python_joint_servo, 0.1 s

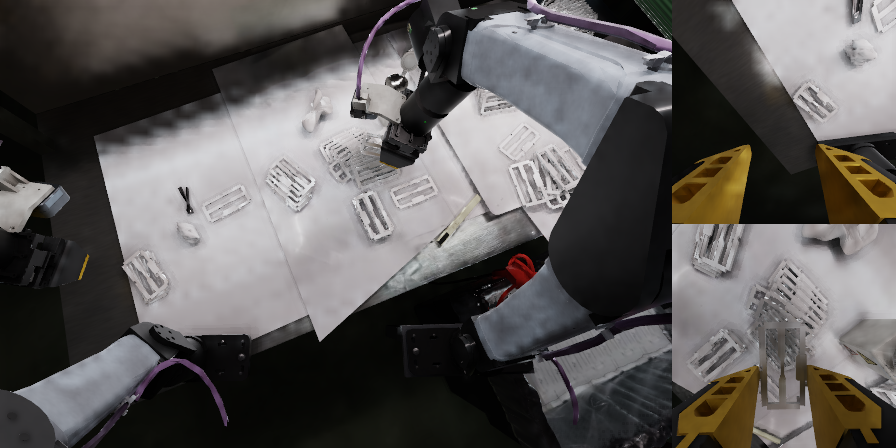R joints 11 106 77 -55 -16 -61, 346 -117 87, 5 29 -95, 95 -29 -4, 43. L joints 48 76 59 -71 1 58, 143 387 134, 2 1 -100, -17 -99 -2, 60. Camera 55 -13 573, 29 -1 -96, -3 -100 0
right.servo_j([0.186, 1.854, 1.343, -0.956, -0.285, -1.063])
right.gripper.move(0.043)
left.servo_j([0.843, 1.328, 1.025, -1.245, 0.010, 1.006])
left.gripper.move(0.060)

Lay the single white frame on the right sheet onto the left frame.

right.servo_j([0.304, 1.794, 1.348, -0.961, -0.304, -1.054])
right.gripper.move(0.038)
left.servo_j([0.861, 1.348, 1.037, -1.270, -0.006, 1.034])
